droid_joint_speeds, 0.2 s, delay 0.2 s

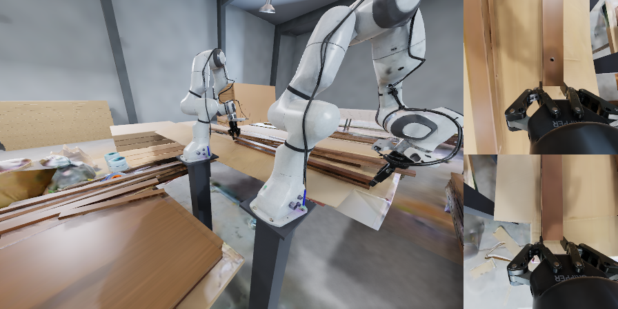R joints -20 18 -14 -135 32 138 30, 401 -547 374, 2 34 -94, 100 -3 1, 49. L joints 31 14 -11 -143 -27 145 -46, 419 429 374, -1 -34 -94, -100 1 1, 49. Camera -492 -571 737, 61 71 -36, 76 -65 1

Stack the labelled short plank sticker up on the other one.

[-0.01, 0.01, 0.01, 0.00, 0.00, 0.03, -0.02, 0.25, 0.00, 0.03, -0.01, 0.01, -0.02, 0.03, 0.01, 0.25]
